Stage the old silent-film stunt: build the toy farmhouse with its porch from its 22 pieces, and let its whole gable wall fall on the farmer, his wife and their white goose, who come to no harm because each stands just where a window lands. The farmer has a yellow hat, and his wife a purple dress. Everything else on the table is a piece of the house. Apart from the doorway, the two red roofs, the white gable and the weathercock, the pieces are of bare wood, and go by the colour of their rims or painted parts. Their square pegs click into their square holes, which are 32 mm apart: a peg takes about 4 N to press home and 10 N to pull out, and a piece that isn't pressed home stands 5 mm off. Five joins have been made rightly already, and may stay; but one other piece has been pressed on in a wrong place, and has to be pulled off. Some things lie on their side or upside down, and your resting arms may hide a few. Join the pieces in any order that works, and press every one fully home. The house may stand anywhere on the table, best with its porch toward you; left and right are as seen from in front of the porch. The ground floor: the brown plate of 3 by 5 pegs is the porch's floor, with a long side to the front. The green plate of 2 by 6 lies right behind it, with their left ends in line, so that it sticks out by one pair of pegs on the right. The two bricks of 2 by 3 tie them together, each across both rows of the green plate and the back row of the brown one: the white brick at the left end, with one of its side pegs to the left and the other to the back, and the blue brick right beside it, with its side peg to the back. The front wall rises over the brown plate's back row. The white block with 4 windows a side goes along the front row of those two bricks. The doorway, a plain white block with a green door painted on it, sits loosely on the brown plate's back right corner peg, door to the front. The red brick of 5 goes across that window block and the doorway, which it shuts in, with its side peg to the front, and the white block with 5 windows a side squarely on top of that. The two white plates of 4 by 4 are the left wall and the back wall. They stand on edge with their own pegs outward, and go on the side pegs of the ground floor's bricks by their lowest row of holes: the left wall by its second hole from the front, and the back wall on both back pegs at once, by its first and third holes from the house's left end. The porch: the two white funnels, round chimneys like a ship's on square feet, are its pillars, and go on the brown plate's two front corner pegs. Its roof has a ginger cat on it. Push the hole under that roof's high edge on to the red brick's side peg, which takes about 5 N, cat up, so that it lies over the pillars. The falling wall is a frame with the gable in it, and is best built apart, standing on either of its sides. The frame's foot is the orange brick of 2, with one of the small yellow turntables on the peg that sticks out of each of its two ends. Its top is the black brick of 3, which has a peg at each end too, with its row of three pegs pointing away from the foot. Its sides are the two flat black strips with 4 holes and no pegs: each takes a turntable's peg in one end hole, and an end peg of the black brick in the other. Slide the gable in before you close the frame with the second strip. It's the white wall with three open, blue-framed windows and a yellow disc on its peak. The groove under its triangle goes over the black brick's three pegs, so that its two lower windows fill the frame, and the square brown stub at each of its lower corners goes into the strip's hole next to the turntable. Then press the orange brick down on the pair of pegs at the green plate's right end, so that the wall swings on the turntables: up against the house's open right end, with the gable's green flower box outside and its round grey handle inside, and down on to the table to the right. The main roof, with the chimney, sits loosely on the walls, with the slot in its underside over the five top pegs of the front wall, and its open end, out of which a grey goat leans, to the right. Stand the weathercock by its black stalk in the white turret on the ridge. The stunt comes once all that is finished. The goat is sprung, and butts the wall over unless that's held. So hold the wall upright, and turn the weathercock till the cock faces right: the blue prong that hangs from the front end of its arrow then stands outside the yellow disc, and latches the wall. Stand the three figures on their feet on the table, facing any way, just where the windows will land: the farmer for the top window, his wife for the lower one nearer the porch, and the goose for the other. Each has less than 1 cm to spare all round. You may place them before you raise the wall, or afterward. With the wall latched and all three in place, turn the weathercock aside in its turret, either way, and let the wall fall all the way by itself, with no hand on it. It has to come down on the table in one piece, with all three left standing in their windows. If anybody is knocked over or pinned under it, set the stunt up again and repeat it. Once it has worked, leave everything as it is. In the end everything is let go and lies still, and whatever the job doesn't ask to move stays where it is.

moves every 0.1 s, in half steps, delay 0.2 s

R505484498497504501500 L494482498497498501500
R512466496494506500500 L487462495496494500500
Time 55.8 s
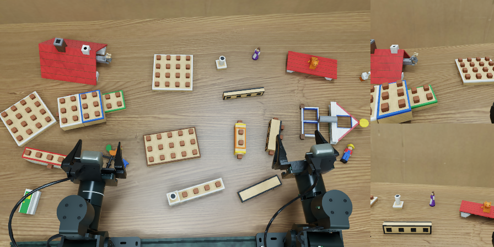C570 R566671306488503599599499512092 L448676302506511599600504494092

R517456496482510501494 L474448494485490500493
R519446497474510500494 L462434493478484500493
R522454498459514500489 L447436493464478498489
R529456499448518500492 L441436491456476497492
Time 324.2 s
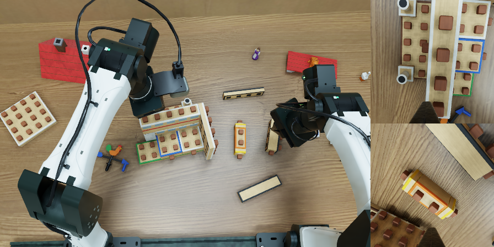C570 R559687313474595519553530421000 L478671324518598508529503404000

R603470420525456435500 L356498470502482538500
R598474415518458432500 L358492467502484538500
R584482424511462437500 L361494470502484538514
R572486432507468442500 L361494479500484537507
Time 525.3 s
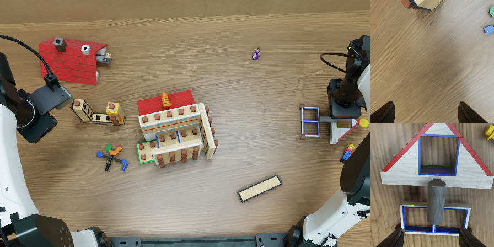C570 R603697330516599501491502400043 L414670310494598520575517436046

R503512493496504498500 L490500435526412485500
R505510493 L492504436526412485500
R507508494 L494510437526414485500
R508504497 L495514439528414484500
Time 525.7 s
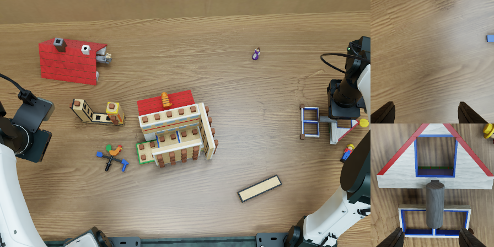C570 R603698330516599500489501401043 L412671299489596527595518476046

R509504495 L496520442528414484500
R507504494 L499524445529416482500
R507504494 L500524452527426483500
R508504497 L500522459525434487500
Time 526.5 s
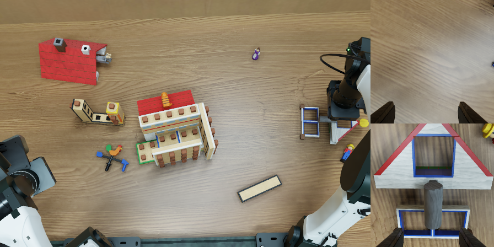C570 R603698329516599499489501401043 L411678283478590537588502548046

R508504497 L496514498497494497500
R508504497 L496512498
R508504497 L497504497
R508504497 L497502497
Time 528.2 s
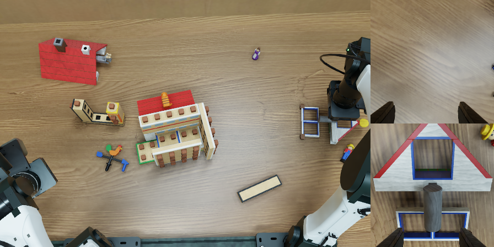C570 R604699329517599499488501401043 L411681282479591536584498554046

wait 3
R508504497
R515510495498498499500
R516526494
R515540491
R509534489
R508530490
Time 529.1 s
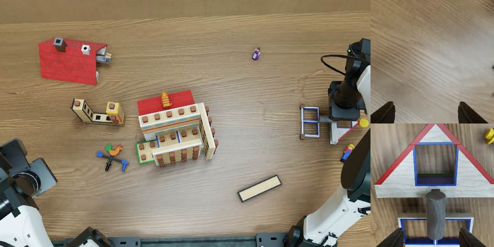C570 R605701330518598499487502401043 L411681282478591535584499554046

R509526493
R509526493
R506524490
R508520492
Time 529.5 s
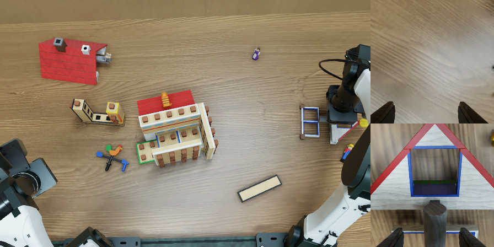C570 R606706329518598499487501401043 L411681282478591535584499554046

R507518494
R505514493
R498508495
R492504499500498500500
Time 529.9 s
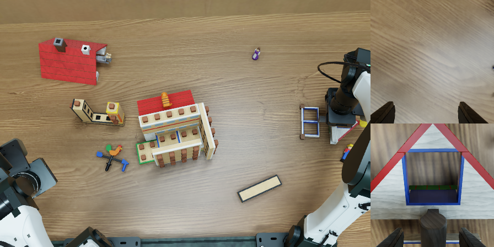C570 R607709329518598499487501401043 L411681282478591535584499554046

R493502501
R494502498
R496500498
R496500498
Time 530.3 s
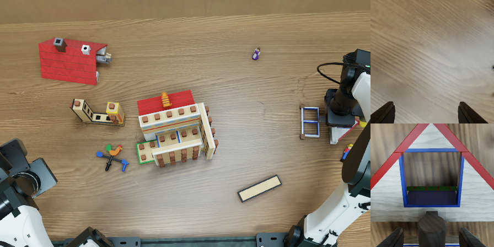C570 R607710329517598498487501401043 L411681282478591535584499554046

hold
hold
R496500498
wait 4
R497498501
R497498503
R497496503
R499496502
hold
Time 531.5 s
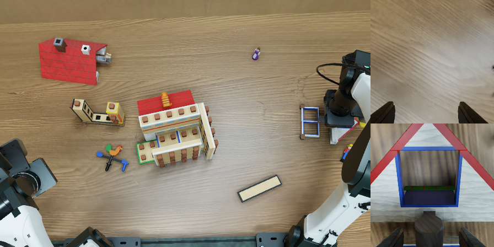C570 R606710328517598498488500401043 L411681282478591535584499554046

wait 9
R500498500500500500460
R502498501500500500460
R500498500500500500483
R500498500500500500483
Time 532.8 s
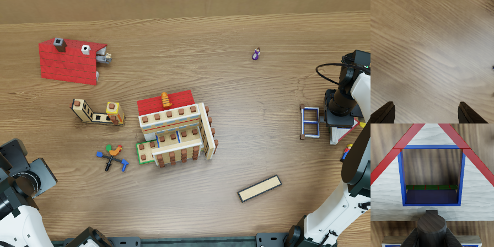C570 R606710328517598498488500401018 L411681282478591535584499554046

R500498500500500500483
R500498500
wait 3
R502464512507500499490
R505430524515500495490
R488422528517498496490
R471424527517496496490
R436450503507492499490
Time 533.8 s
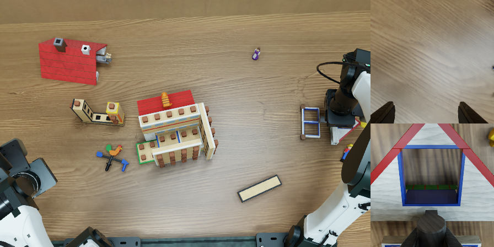C570 R606709328517599497488499401019 L411681282478591535584499554046

R409476484499490502490
R387486474499486502490
R376492470499486502490
R375490467501486503490
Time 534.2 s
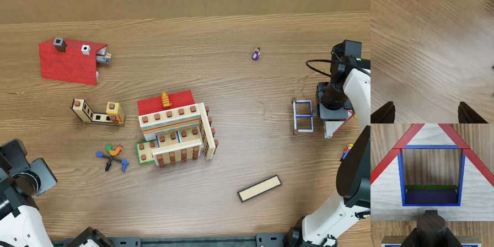C570 R597700330518598502494503400019 L411681282478591535584499554046

R377490462504488502490
R382492451503488503490
R384492441501488503490
R395498441503488503490
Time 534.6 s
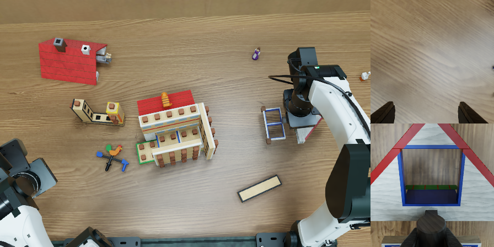C570 R573700324517599503509502400019 L411681282478591535584499554046

R402504444505490504490
R426514449503494503490
R441522460505496504490
R469538472500500500490
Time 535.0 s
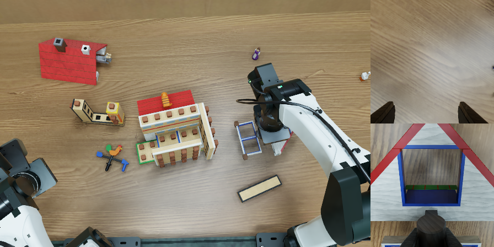C570 R554700314516599505520502402019 L411681282478591535584499554046

R486550477493502497490
R496542488493504497490
R499536491493504497490
R501524492
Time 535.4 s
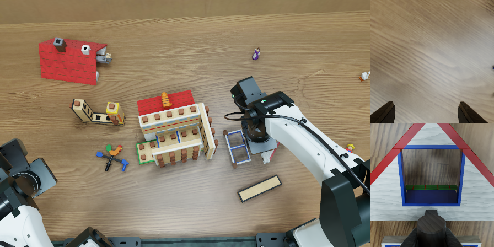C570 R549704311515599506523502403019 L411681282478591535584499554046

R500518494
R500518494
R501518492
R501518492
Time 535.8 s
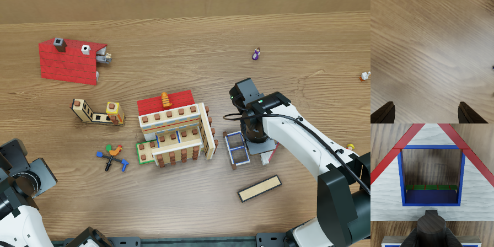C570 R549706310516599505522501402019 L411681282478591535584499554046

R501516492
R500516494
R500516494
R500516494
R500516494
R500516494
R500514494
R500508496
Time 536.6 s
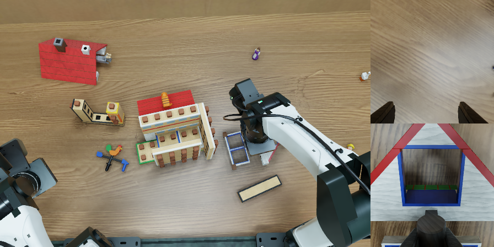C570 R549706310516599504522501402019 L411681282478591535584499554046

hold
hold
hold
R502506501
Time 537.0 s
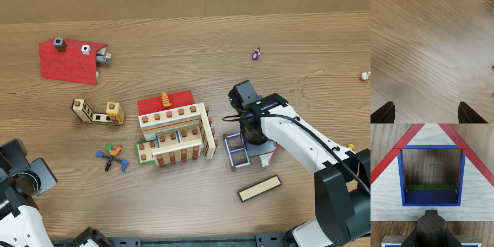C570 R549708309517599503521499402019 L411681282478591535584499554046

R504512502
R504516500
R504516500
R504510500
R504504500
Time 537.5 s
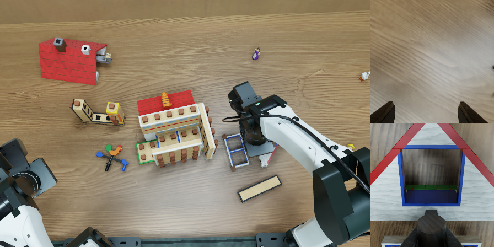C570 R549709309517599503521500402019 L411681282478591535584499554046

hold
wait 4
R503502499499500502516
R500502500499500502516
R500500500499500502513
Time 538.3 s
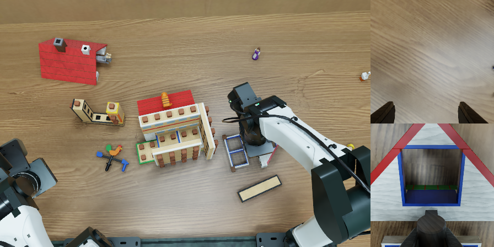C570 R549710309517599503521499402020 L411681282478591535584499554046

hold
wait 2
R493470512507500505500 L507476505503508508500
R486440524514500508500 L514452508506514516500
R486424524514500508500 L539448516504528517500
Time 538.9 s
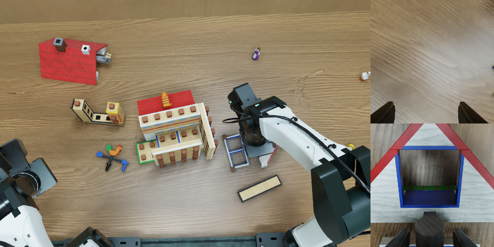C570 R549711309517599503521499402034 L411681282478591536584499554046

R486412524516500509500 L557450524498540514500
R505412519513498510500 L579466533489556511500
R524416514510496513500 L590474538484564508500
R561432504507494509500 L595466548485566511500
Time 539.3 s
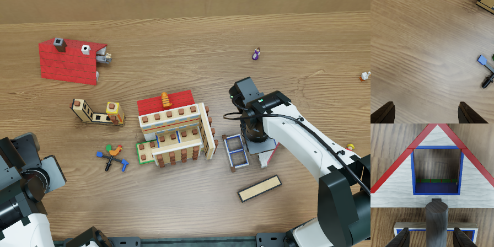C570 R548703310516599505521501402034 L419676285480590540592503539046

R585448494506492507500 L592460556486564514500
R603454491509488504500 L586454569492558514500
R613460489512484503500 L582454578495554513500
R617460480512482498500 L584458583496550514500
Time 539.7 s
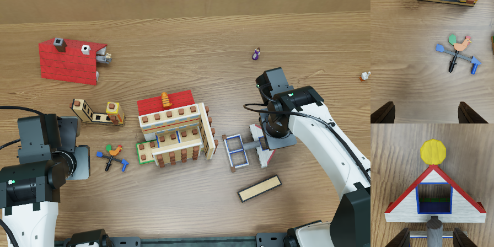C570 R560695311513599508519505402034 L437671293492593537600508500046

R614460472512478496500 L588464585496548514500
R609460461512478492500 L595474579498544514500
R608462454513476490500 L602478573499544513500
R602464443512476486500 L609486565499542513500
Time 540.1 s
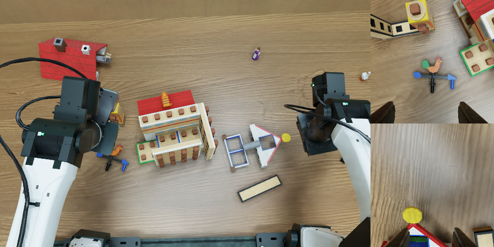C570 R582690307514598512519509402034 L453666307498593536595513472046

R597466434510476482500 L613490560499542513500
R589466422507476479500 L619498548499540513500
R584468418504476476500 L620502539500540511500
R573470409500476474500 L625506533502538510500
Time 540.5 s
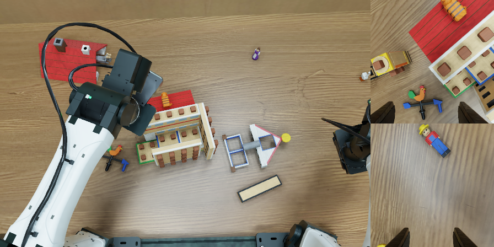C570 R601685296521596518523513403034 L472665318502594535585517450046

R565472406496476472500 L630508531505538509500
R549476414494476474500 L632516521504538510496
R538478425493476475500 L631520514504536510500
R523484449495478481500 L629524502505536509500
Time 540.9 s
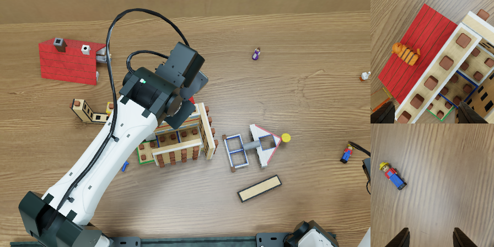C570 R614682281531593518526510404034 L491666322505594534573519435046

R514486467495480485500 L630526496505534509500
R505500489495486496500 L628528484505534509500
R503510499493492501500 L626534479505534509500
R500510504497496503500 L622538468505532509500
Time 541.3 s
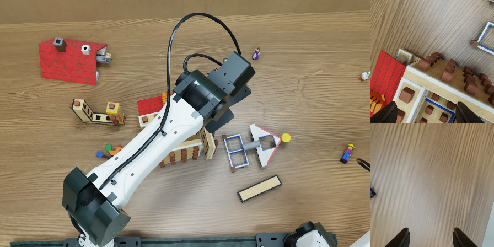C570 R620679269541590516531502405034 L513671321509594533558522422043

R498506504 L621540464505532509500
L614546461505530509500
R500496504 L606554460505530509500
R500496504 L578576463502524510500
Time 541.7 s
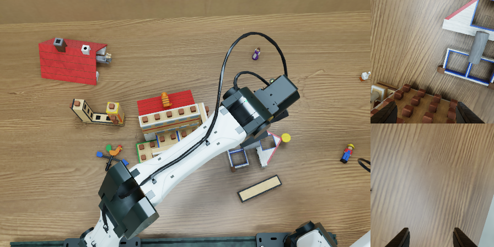C570 R620681269539591514533500406034 L536678314512594532540525412043

R500496504 L554596469499520513500
R500496504 L527592483498512514500
R498496504 L510590491498508514500
R500496504 L505568493496506509500
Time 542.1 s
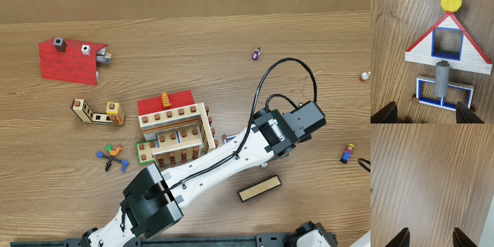C570 R621681269539591514533500406034 L549686308514594531529526408043

R498496504 L505550489493506506500
R499496502 L499534497494504504500
R499496502 L496530505496502505500
R498496504 L494528504495502507500
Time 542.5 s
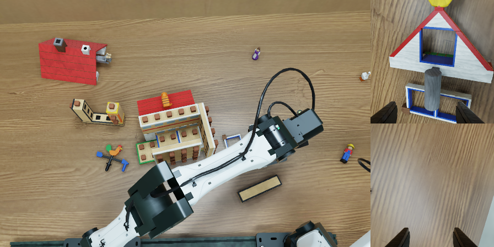C570 R621681269539591514533500406034 L550695307512595530527526407043

R498496504 L498526499496502505500
R499496502 L498526499496502505500
R499496502 L498526499496502505500
R499496502 L498524499496502505500
R498496504 L498526499496502505500
R498496504 L498524499496502505500
R499496502 L498520499496502505500
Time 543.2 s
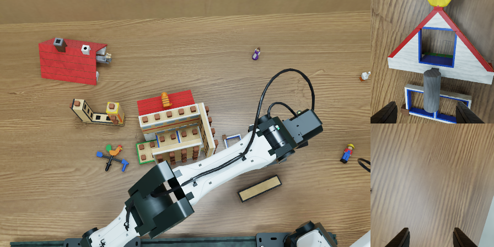C570 R621681269539591514534500406034 L550696307512595530527526407043

R499496502 L498520499496502505500
R498496504 L498518499497502503500
R498496504 L498516499
R499496502 L498516499
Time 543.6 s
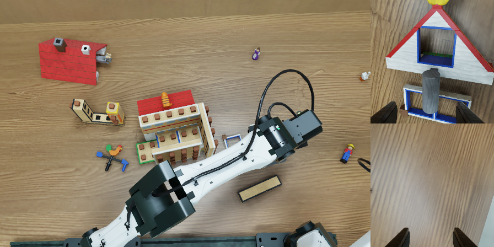C570 R621681269539591514534500406034 L550697307512595530527526407043

R499496502 L500514500
R499496502 L500512500
R498496504 L500512500
R498496504 L500512500
R499496502 L499512502
R499496502 L499512502
R498496504 L499510502
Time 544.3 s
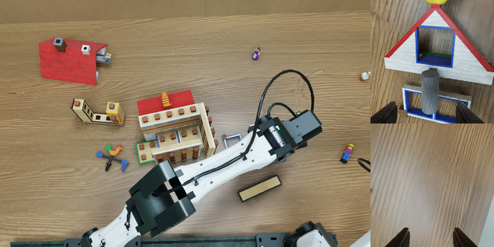C570 R621681269539591514534500406034 L550697307511595529526526407042

R498496504 L499506502
R499496502 L499506502
R499496502 L499506502
R499496502 L499506502
R499496502 L499506502
R499496502 L499506502
R498496504 L498510504
L500516504
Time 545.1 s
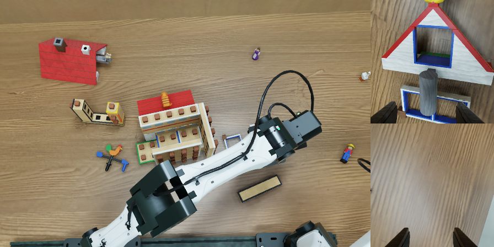C570 R621681269539591514534500406034 L550698307511595529526525407042

L501528507
L501536509
L498534506
L498530506
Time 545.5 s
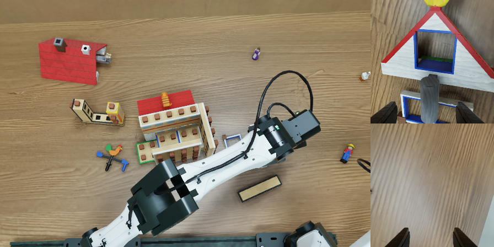C570 R621681269539591514534500406034 L551700308512595529526525407042

L498524504
L500522504
L498522504
L498520504
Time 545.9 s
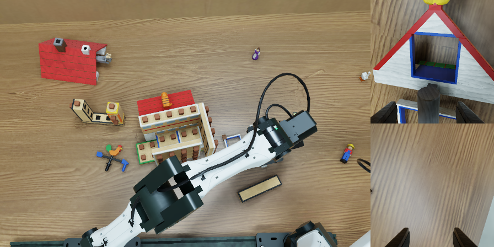C570 R621681269539591514534500406034 L551705309511595529526525407042

L498520504
L498520504
L497516501
L497510501
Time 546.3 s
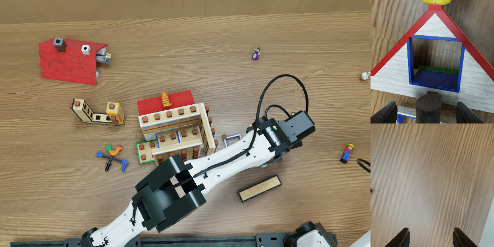C570 R620681269539591515534500406034 L551708310511595529526525407042

L498506499
hold
hold
hold
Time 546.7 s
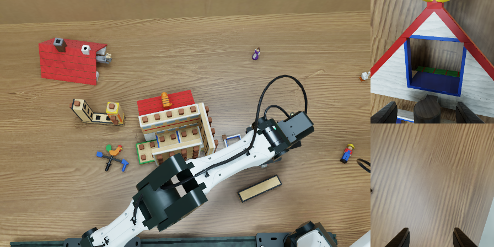C570 R620681269539591515535500406034 L551709310511595529526525407042

hold
L498502499498500499460
L498502499498500499460
L498502499500500500482
L498502499500500500482
L498502499500500500482
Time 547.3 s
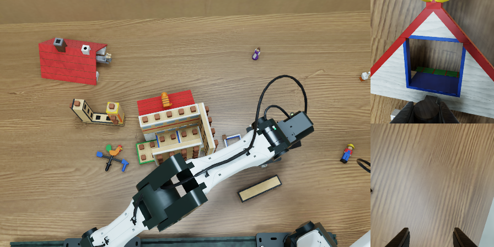C570 R620681269539591515534500406034 L551709310511595528526525407018

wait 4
L508458501506500496490
L516416502513502490490
L516392502514502488490
L518370503515500485490
L514338504520500478490
L508314501522500474490
L503290499524500469490
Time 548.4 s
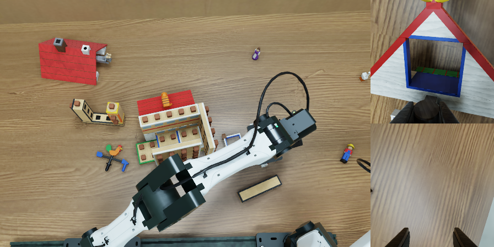C570 R620681269539591515534500406034 L551704310510596528525525406018

L498282495527500468490
R496476509503492493500 L486288488527500468490
R492450518506484485500 L476296484524500469490
R476448538507470483500 L469302476524500469490
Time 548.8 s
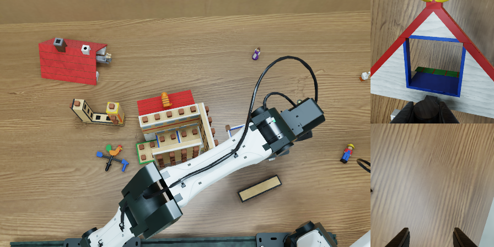C570 R620681269540591515535500406034 L550683310519592534528528408018

R461460551504460486500 L461304473524500469490
R436476564502448490500 L448308474522494468490
R423476574502440490500 L436310476523490466490
R415468579505438487500 L433322474517490464490
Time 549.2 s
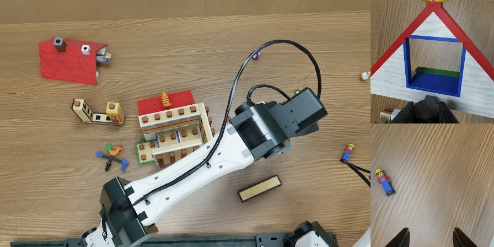C570 R616673277544586527550502413034 L545660307529587539531530410018

R416462582508438486500 L432334471514490462490
R421472584504446491500 L429372494505480461490
R430480590500452494500 L423404518497468462490
R435480594500460494500 L415434547487454458490
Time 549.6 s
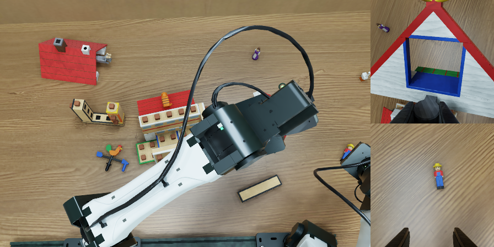C570 R600669292533582547579503439034 L537640304538580546537532413018

R436484597500464494500 L415456564481446453490
R430478594503466493500 L412466571479440448490
R427476591506468492500 L409464568477438445490
R421476586508468492500 L404460559479438441490
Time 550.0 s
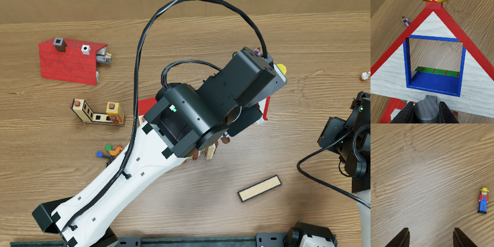C570 R588666307521581555592502461034 L526634313540576550558521422018

R415482579507470494500 L401456556480438440490
R407486572507470494500 L396456547482440438490
R403488566506472496500 L395454543485442437490
R398490557506472496500 L392456535487444438490
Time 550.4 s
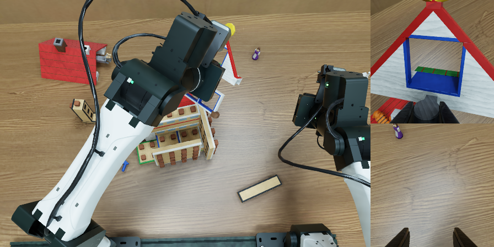C570 R569662324507577563599502486034 L508635331539573557587492451018

R395494554506474496500 L393456529489444439490
R390496545506474496500 L391456522491446438490
R388498540506474496500 L391456517493446439490
R385500532506476496500 L388456508493448439490
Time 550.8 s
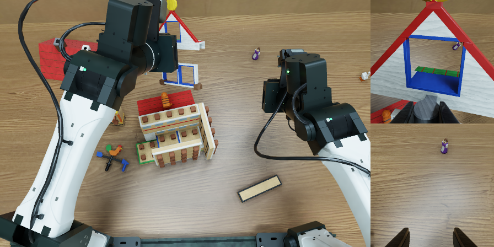C570 R549660333494574567600502507034 L488635343537567565592465483018

R383502527506476496500 L388456503496450438490
R382504518505476498500 L389458495499452439490
R382506512507478499500 L394464490503454441490
R384508503507478499500 L399478482506458444490
